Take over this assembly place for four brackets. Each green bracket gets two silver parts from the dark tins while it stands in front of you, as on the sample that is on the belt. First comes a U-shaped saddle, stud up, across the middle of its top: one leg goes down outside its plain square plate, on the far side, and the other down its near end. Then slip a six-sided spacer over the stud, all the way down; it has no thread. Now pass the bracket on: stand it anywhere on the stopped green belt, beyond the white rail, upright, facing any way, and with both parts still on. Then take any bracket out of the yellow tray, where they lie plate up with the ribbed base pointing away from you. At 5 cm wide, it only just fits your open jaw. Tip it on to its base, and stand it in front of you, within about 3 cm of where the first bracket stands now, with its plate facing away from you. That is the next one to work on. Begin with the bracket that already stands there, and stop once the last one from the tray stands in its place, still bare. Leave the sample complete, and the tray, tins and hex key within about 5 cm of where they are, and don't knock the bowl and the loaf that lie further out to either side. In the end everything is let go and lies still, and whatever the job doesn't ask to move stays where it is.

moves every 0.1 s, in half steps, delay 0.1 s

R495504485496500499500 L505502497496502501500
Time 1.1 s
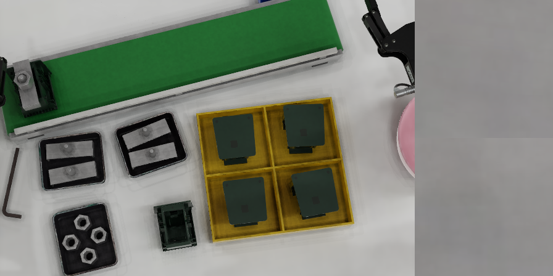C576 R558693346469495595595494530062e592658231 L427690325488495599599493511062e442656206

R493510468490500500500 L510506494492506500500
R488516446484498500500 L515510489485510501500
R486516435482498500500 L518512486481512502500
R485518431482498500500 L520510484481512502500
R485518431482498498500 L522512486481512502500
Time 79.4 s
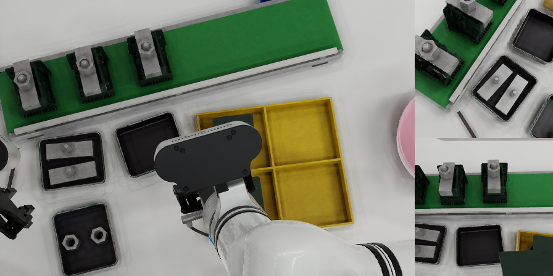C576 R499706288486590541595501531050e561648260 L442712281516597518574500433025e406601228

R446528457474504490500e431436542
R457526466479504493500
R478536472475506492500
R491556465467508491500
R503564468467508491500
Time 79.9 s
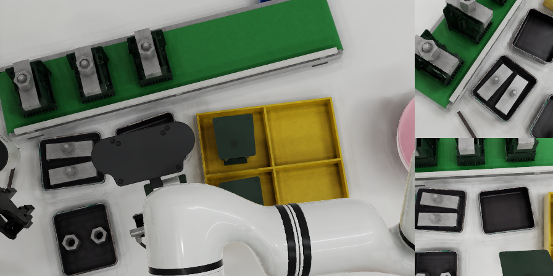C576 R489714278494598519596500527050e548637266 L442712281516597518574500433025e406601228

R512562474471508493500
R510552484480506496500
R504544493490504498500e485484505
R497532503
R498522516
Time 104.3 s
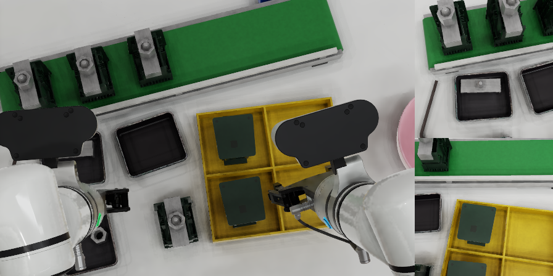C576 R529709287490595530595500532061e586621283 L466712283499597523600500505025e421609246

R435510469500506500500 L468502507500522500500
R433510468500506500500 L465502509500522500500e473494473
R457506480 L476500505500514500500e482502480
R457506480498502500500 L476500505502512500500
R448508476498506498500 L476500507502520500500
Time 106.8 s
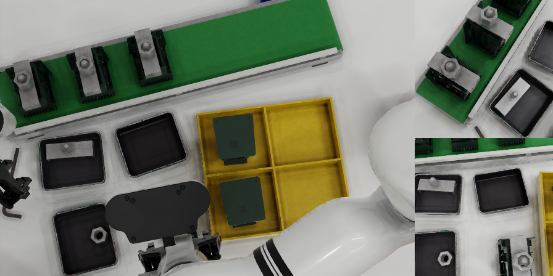C576 R492715269493596529597500523061e541621273 L440712290516597519574501433025e408604232

L497502495
L497502495
L499500496
hold
hold
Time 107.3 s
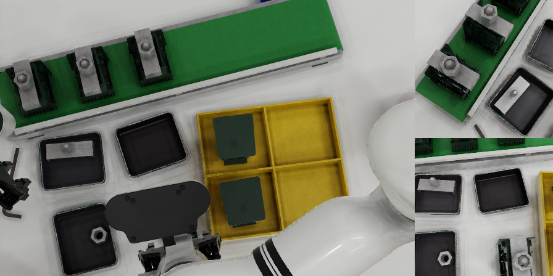C576 R492715269493596529597500523061e541621273 L440712290516597519574500433025e408604232

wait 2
R498508508502502500500
R497514514504502501500
R494526525510500502500
R492536533512500503500
R495542530510500502500e492512488
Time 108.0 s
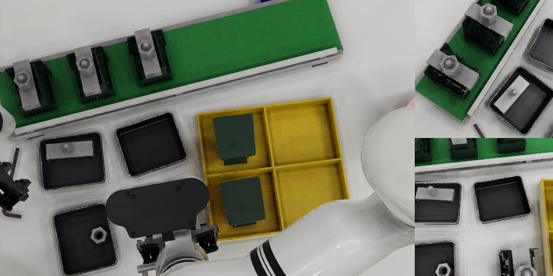C576 R491718273492594533598500522061e540622272 L440712289516597518574500433025e408604232

R497542524e494514488
R496538518
R497536514
R499526506
R500518502
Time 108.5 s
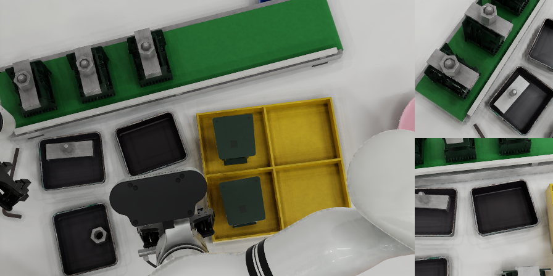C576 R490727279492593536598500521061e540625270 L440712289516597518574500433025e408604232

R498510500500498500492
R498504498500498500492
R500502498500500500484
R501502496500500500484
R501502496500500500484
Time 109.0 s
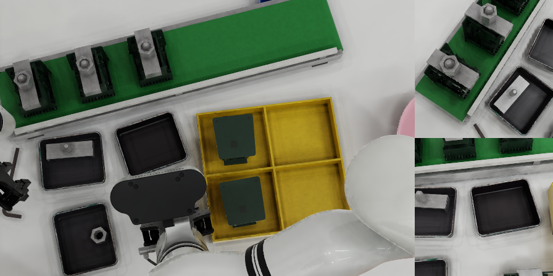C576 R490729279491593537598501522050e540626269 L440712289516597518574500433025e408604232

R501502496500498500484
R501502496500500500492
R500502498498500500492
R501494496498500500492
R501486496
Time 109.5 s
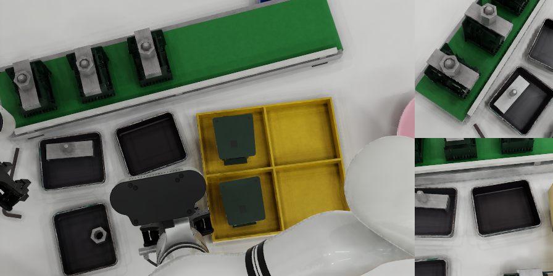C576 R490729279491593537597500522050e540626269 L440712289516597518574500433025e408604232

R500464502
R500446508e508480518
R501434513e511472525
R503430513
R503444513
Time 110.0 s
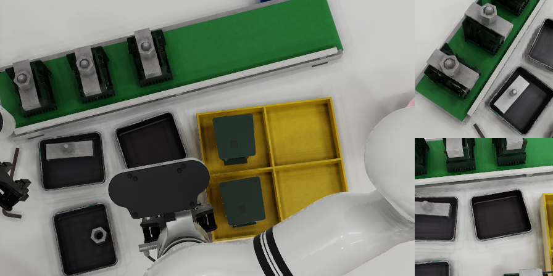C576 R491718280492593536598500522050e542622273 L440712289516597518574500433025e408604232

R502460511
R501480504
R497490503
R498496502
R498496502
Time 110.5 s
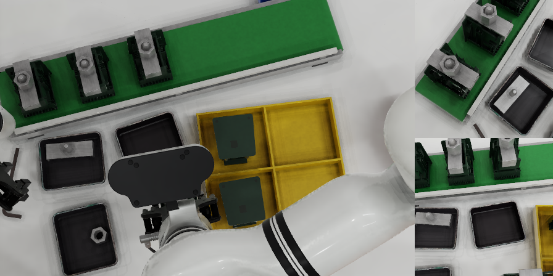C576 R492712281492593536598500522050e543618276 L440712289516597518574500433025e408604232

R498496502
R498496502
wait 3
R505496515
R511494531
R521492552
R525490561500500500490
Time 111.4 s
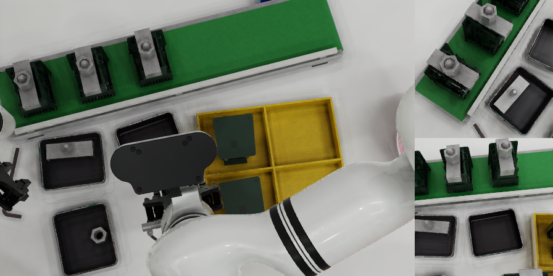C576 R493710286491593536597500523050e545616278 L440712289516597518574500433025e408604232

R527490563
R531494562
R535498563500500500490
R540498567
R526500541
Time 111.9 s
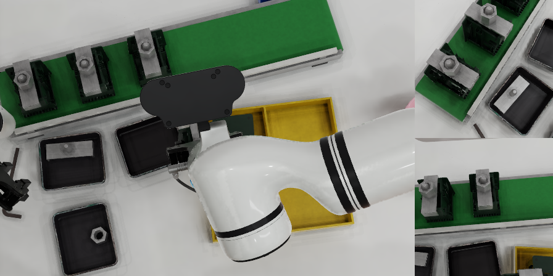C576 R499708301491593537597500524050e556613284 L440712289516597518574500433025e408604232

R528502541
R532502548498498500490
R546502568
R529502544
R528502541
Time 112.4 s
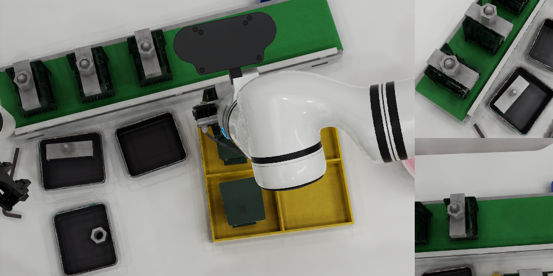C576 R507708314491593537597500525050e565611286 L440712289516597518574500433025e408604232

R532502550
R544502567502502500490
R528502541e529506500
R528502539
R531502552
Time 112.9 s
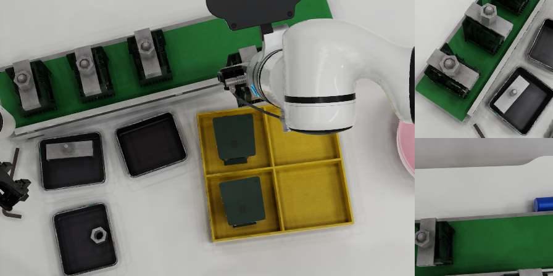C576 R514708325491593537597500526050e571610287 L440712289516597518574500433025e408604232

R544500567500502500490
R527500543
R523510544
R521522552
R527522553
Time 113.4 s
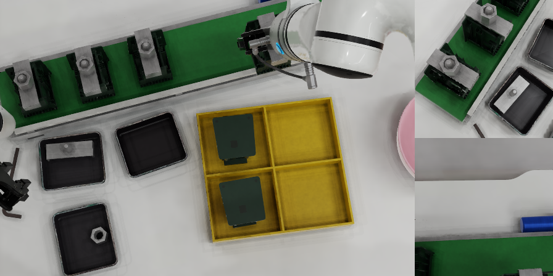C576 R521709338490593537596499527050e574611287 L440712289516597518574500433025e408604232

R512538540500502502490
R500556535
R500556518
R502542509
R500526502
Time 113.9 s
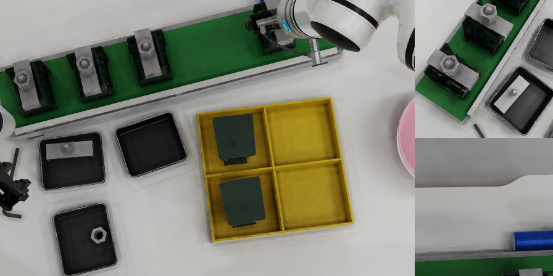C576 R523719347490592537596500527050e569618285 L440712289516597518574500433025e408604232

R500516500
R500508498500500500514
R500506498500500500513
R500504498500500500510
R502504498
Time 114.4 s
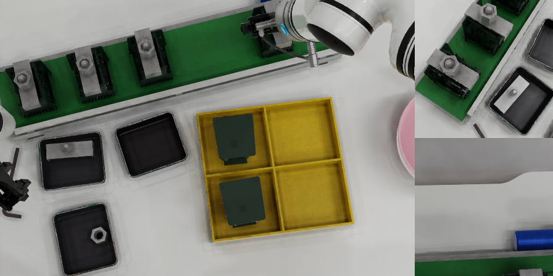C576 R523721347490592537596500527060e568620284 L440712289516597518574500433025e408604232

R502504498
R502504498
hold
R501490494
R502476490
R508450481
R511432472
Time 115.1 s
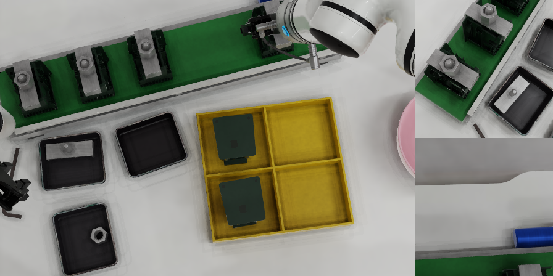C576 R523718345490593537597500526061e571618285 L440712289516597518574500433025e408604232

R514442456506494501500
R515460442510492502500
R516482448506492499500
R513494450510492502500e547510490
R516502440516492504500e555528484
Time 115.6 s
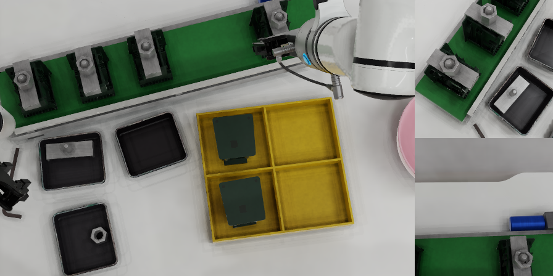C576 R526708334487590542596500529061e584610286 L440712289516597518574500433025e408604232

R519508424516490504500
R515506423515488505500
R519508424515490505500
R517510424515490505500
R509510451508494502500e534554460
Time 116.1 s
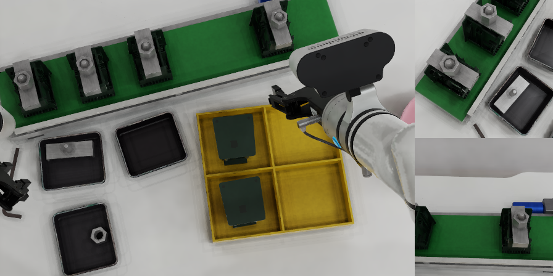C576 R531709318480582554593500536061e597620280 L440712289516597518574500433025e408604232

R509510451507496504500e534560448
R511506443515496507500
R514514419513492507500
R508510448507494504500e534550432
R507512452509496504500e538552414
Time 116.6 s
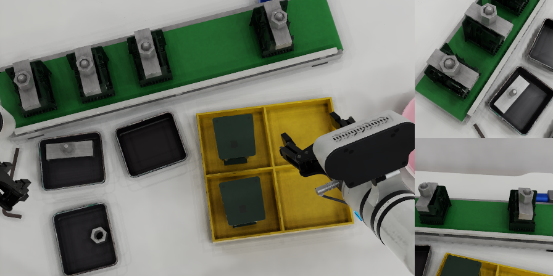C576 R533711304473575561591499542061e606634266 L440712289516597518574500433025e408604232

R505510444514496509500
R510520420512492509500
R503524425515492507500e532536376
R496530427517492508500e521536363
R494532429514494509500
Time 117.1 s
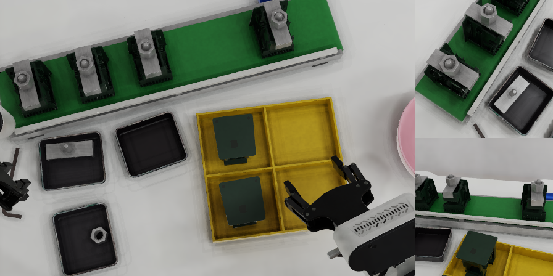C576 R533714289464563569588500547061e613644242 L440712289516597518574500433025e408604232

R482536436513494505500
R468538443513496505500e466526398
R464536451513496507500e458524413
R465534463510498502500
R466528478508498500500
